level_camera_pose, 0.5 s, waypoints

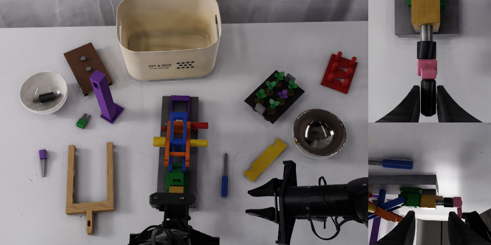R 144 866 256, -76 62 16, -18 4 -98, 33. L -18 884 196, 0 94 35, 100 2 -4, 16. Camera 968, 0 89 45, 100 0 0
R536717314424562516482504402033 L496721299500594535600502496016

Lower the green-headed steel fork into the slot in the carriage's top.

L495721299500593536600501497030
